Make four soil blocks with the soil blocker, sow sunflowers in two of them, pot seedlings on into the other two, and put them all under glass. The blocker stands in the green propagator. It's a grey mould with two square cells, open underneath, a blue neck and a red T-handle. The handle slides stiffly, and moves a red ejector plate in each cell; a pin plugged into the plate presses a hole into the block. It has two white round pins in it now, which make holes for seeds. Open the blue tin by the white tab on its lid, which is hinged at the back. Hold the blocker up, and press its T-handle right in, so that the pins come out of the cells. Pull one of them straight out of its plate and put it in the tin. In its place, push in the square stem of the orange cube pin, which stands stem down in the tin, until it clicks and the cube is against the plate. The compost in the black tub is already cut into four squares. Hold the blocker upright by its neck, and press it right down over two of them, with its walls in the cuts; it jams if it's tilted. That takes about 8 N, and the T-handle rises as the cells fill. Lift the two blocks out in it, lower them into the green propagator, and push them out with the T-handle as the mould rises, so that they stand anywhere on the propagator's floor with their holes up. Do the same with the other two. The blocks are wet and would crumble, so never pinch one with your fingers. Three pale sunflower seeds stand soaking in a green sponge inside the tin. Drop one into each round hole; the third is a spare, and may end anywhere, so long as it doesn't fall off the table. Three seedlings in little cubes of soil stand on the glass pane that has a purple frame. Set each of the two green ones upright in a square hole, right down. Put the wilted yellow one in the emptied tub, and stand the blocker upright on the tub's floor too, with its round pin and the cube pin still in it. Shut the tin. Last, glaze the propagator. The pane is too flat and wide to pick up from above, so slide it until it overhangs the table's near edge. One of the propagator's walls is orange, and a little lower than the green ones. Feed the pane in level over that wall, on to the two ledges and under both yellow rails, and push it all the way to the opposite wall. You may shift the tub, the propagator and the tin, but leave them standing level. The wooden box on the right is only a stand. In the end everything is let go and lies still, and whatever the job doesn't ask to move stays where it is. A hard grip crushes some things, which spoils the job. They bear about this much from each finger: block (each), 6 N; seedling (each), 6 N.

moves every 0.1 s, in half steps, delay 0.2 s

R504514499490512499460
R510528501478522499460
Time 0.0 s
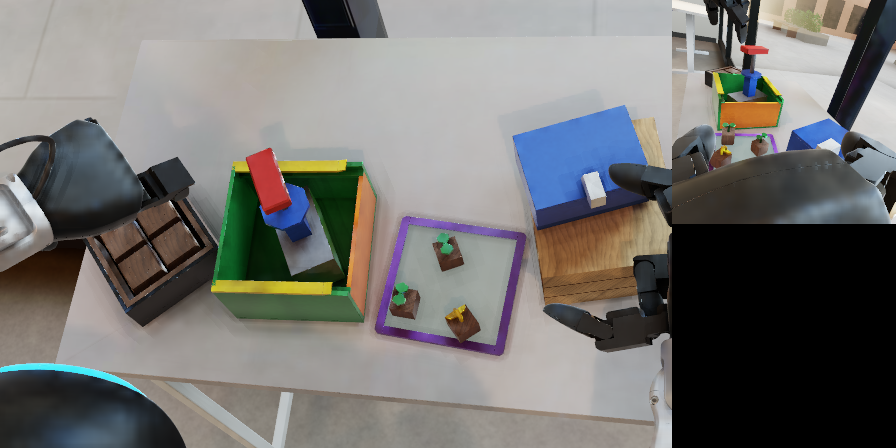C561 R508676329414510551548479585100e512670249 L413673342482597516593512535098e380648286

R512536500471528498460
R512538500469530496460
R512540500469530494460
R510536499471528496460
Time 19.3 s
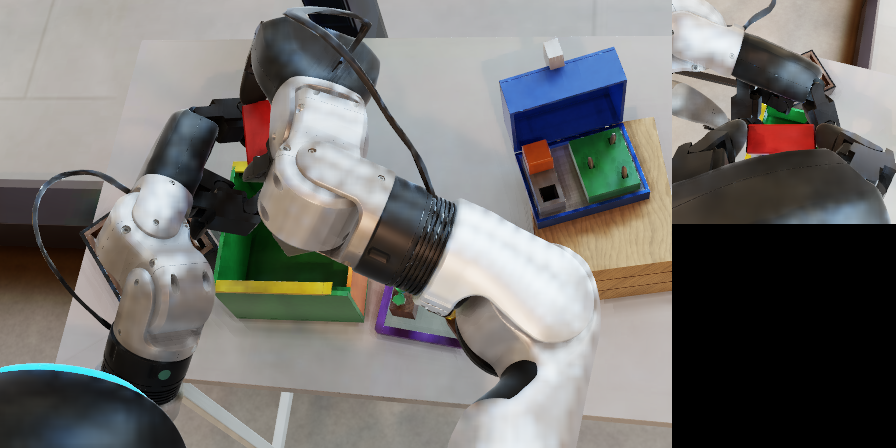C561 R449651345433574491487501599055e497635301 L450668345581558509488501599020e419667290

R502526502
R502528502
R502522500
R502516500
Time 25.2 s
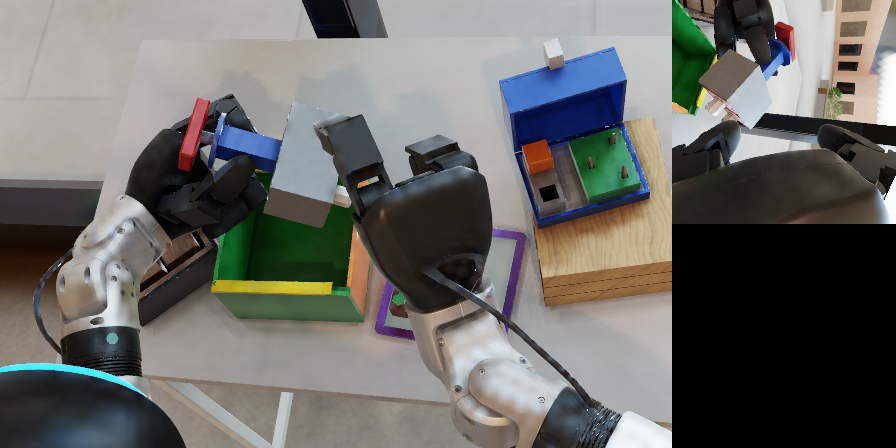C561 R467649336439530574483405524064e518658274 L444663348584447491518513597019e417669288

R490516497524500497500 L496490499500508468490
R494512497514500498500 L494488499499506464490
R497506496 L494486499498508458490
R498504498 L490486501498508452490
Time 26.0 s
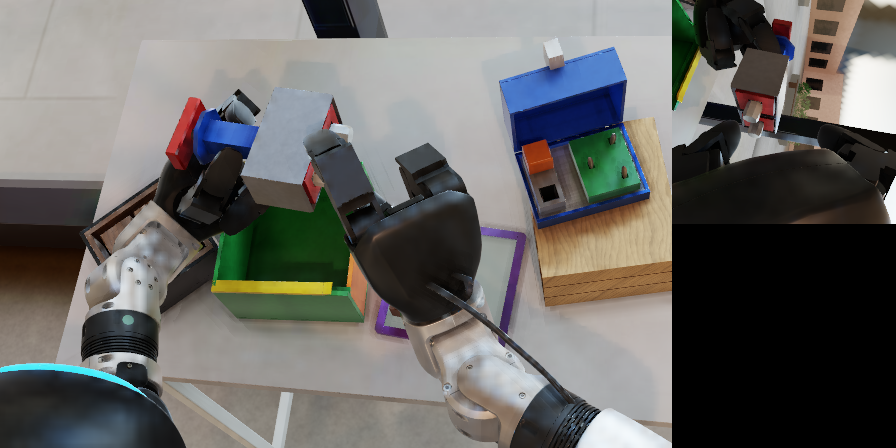C561 R465651336440518578481402508064e515660275 L443660349554417488531507595019e419666292

L492494499500500482490
L496496499501500492490
L496494499503500494490
L496494499503500494490
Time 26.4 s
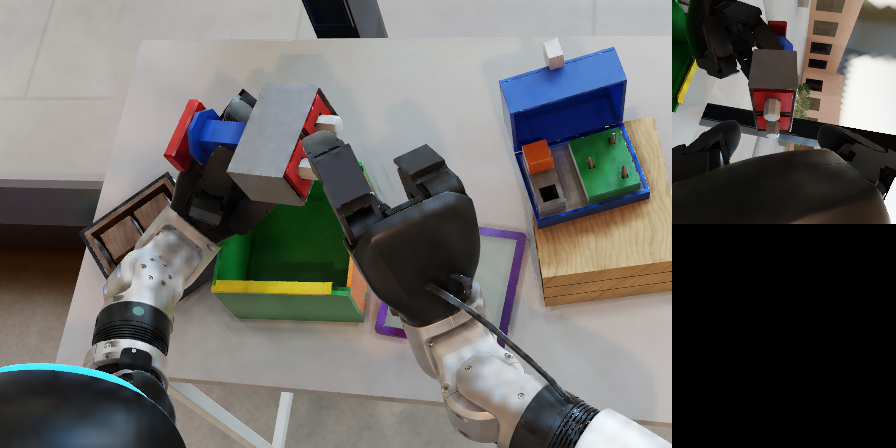C561 R465651335440518578481402508064e515661275 L443660349540409489534504594019e419664294

L496494499
L496494499
L498496500
hold
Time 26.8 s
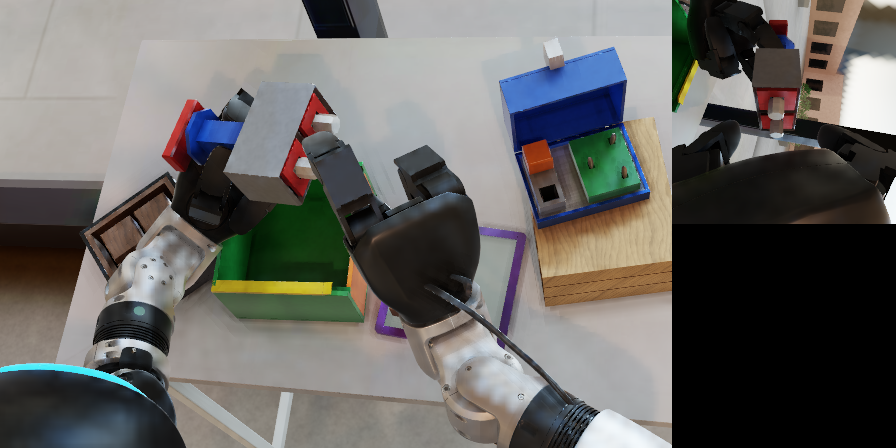C561 R465652335440518578481402508064e514661275 L442659349538408489534502594019e419664294

hold
hold
hold
R492502503496498499460
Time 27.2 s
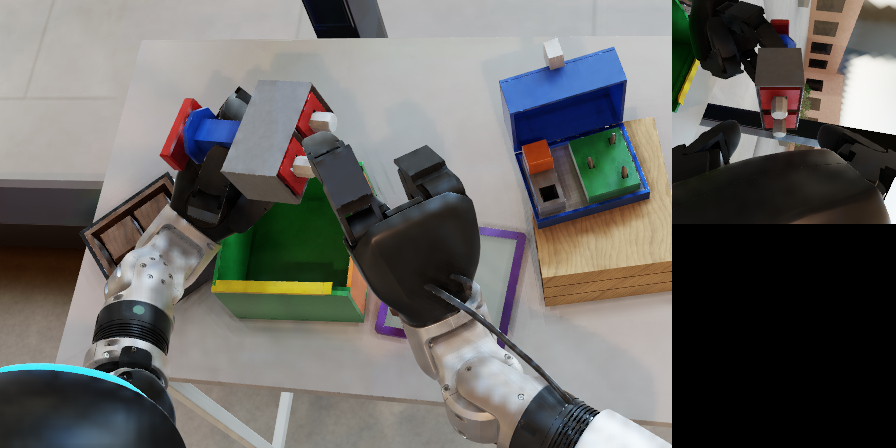C561 R465652335440518578481402508064e514661275 L442659349537408488534501594019e419664294

R487502506494496497460
R483504508494496497470
R491502507496498499485
R491502505498498498494
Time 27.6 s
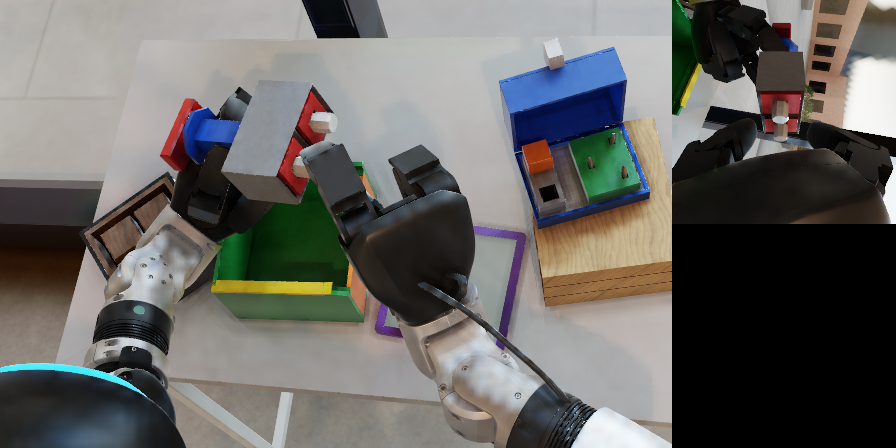C561 R463652336439520577480402510037e514661276 L442659349537408488534502594019e419664294

R489500506
R485500506
R485502506
R491500505
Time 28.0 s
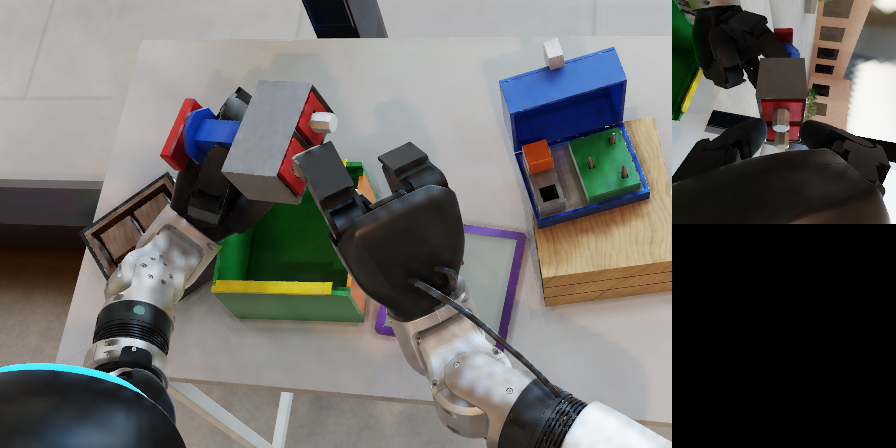C561 R461653337438522576480403511027e513661277 L442659349537408488534502594019e419664294

R496498503
R498496502
R498496502
R498496502
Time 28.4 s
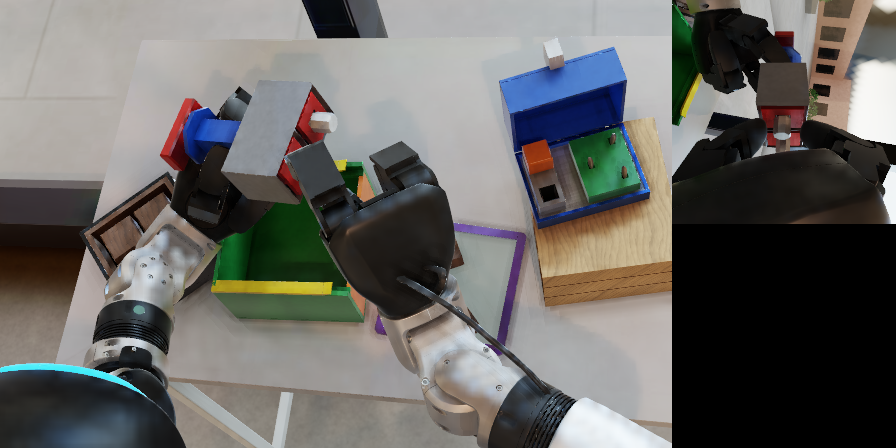C561 R460653337439522576480403512027e512661278 L442659349537408488534502594019e419664294

R498496500
hold
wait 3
R500498500500500500474
R500498500500500500474
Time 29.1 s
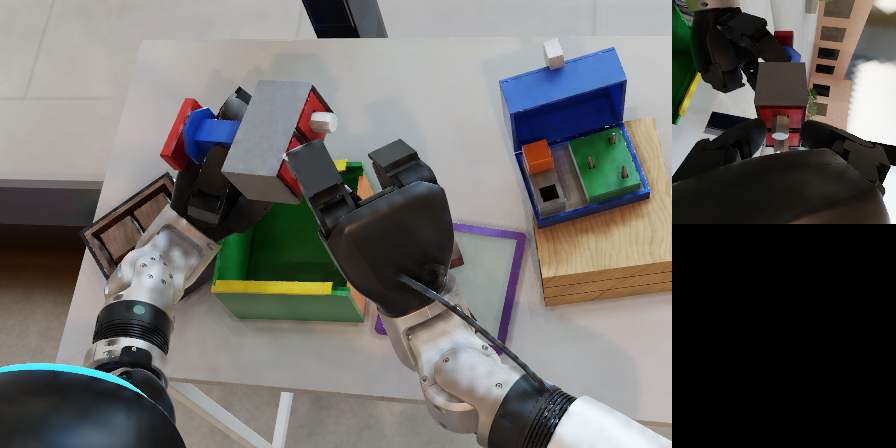C561 R460653337439522576479403511027e512661278 L442659349537408488534502594019e419664294

R500500500500500500483
R500498500500500502491
R500498500500500502491
R500498500500500500491
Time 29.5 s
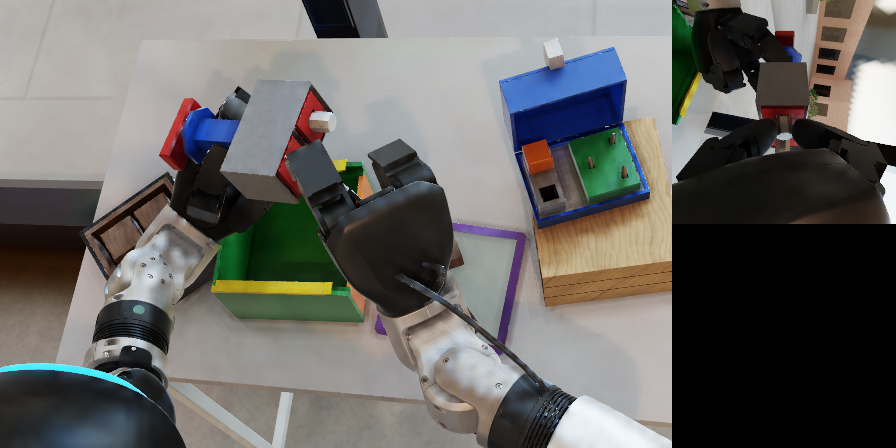C561 R460653337439522576479403512012e512661278 L442659349537408488534501594019e419664294

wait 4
R514496496
R525494491
R533470487
R533450489
R534460495496496488491
R536480501496494472491
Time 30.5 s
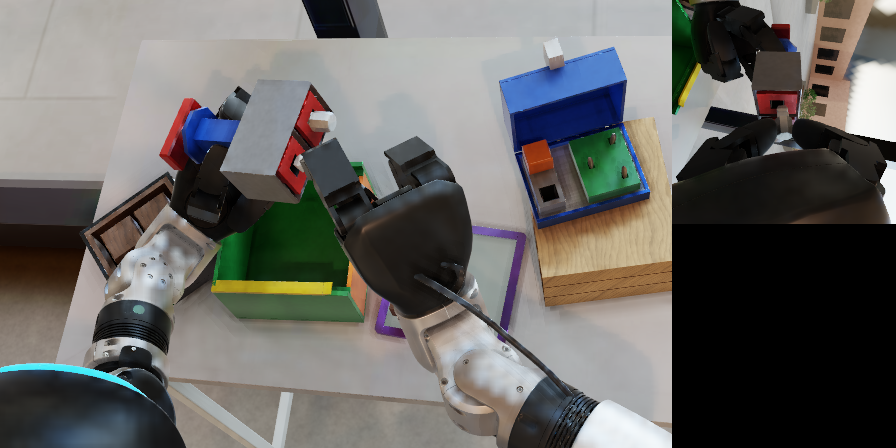C561 R464650336439522576478403510012e516658276 L442659349537408488534501594019e419664294

R539508507497490460491
R540524509494488458491
R542536510494490456491
R544542510494490454491
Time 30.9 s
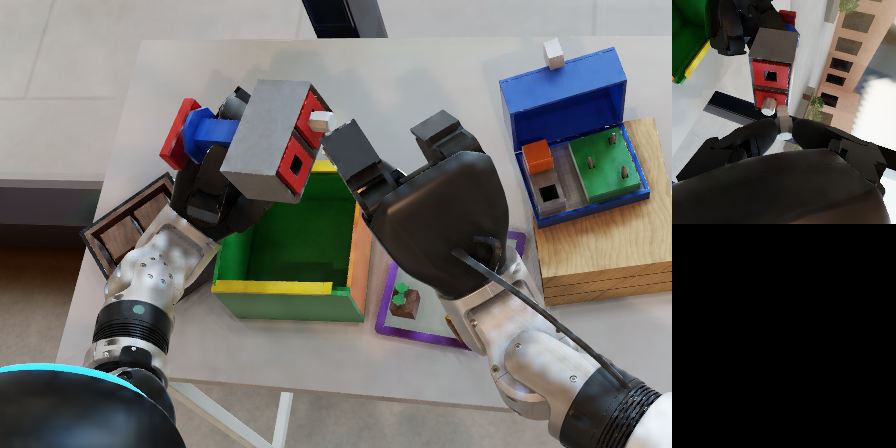C561 R470646336440532573462408509012e523650274 L442659349537408488534501594019e419664294

R544542510494490454491
R548544512494490454491
R550542511494492454491
R550542511494492454491
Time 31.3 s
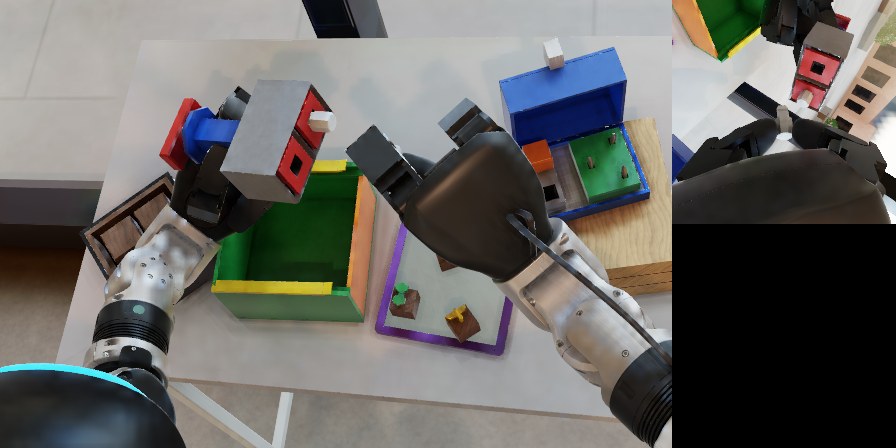C561 R475651337444547568441419507012e526643273 L442659349537408488534501594019e419664294

R552542511496492452491
R554542511496494452491
R556540511496494454491
R558538512496494454491
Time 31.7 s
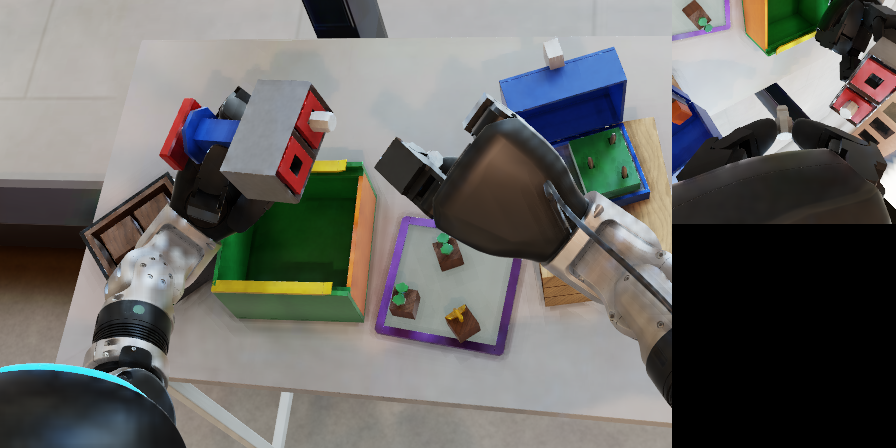C561 R483658338455564562419442501012e527638274 L442659349537408488534501594019e419664294

R558540512496494454491
R558540510496494454491
R556538511496494454491
R556538511496494454491
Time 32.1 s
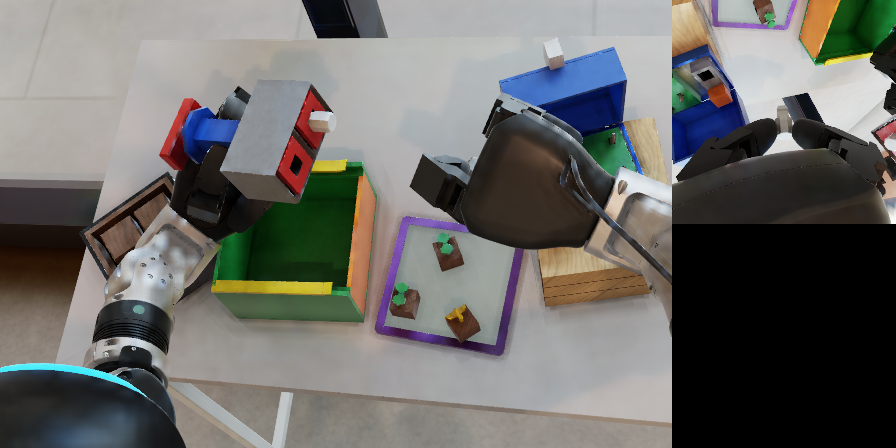C561 R489663339468574559407463496012e526635276 L442659349537408488534501594019e419664294

R552542511496496458491
R548542512495498464491
R542536512498500472491
R530520510500502484491
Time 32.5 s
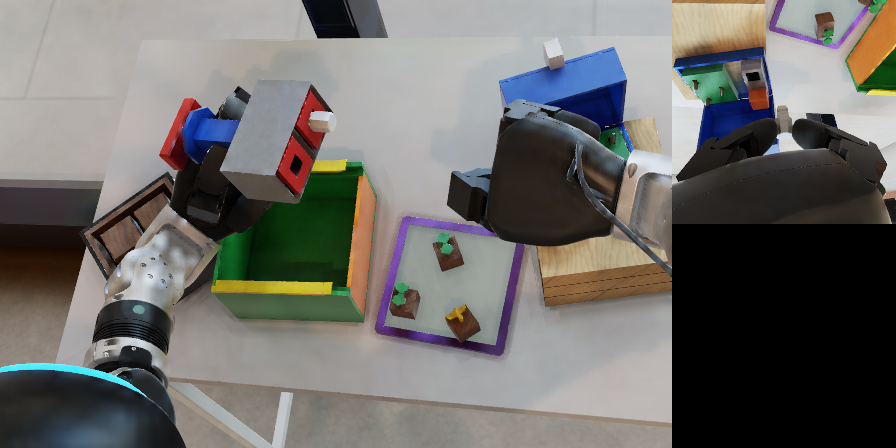C561 R497671341486582556401492488012e525634280 L442659349537408488534501594019e419664294

R522516511501504492491
R516514514
R512516515
R516514514502506500491
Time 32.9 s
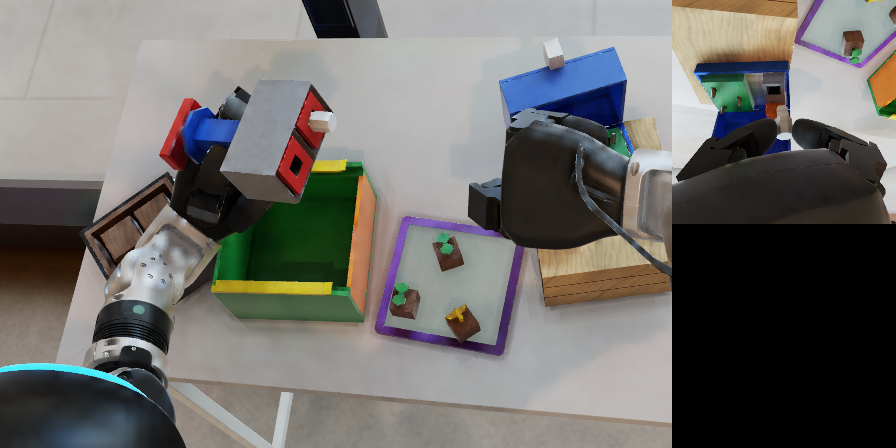C561 R499675341493583555401501486012e523635282 L442659349537408488534501594019e419664294

R515514510500506500491
R517516510500506500491
R517516510500506500491
R515512508500506500491
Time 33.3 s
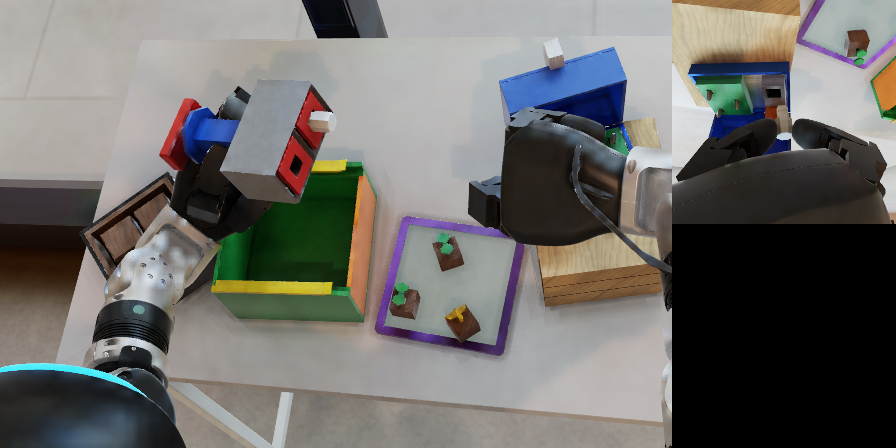C561 R499678343493583555401501485012e521636284 L442659349537408488534501594019e419664294

R517506506500508498491
R514502502500506500491
R512502502500506500491
R512502502500506500491
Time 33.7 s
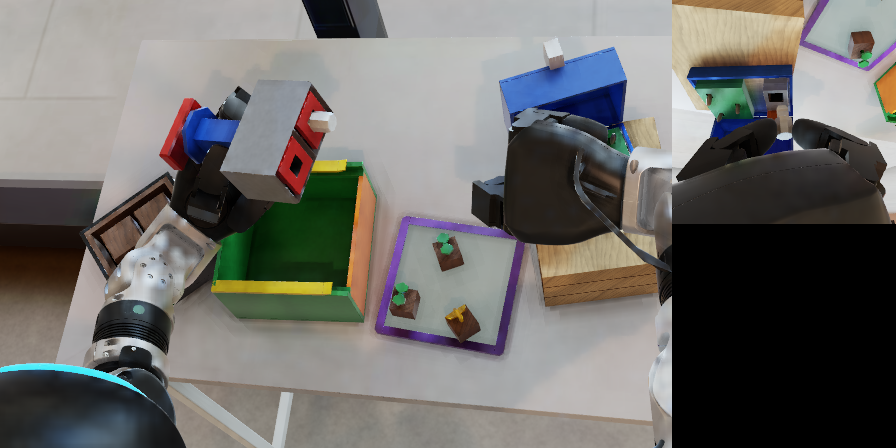C561 R500679344493583555401501486012e520637285 L442659349537408488534501594019e419664294

R512502502500506500491
R510500503
R506500501
R504500501
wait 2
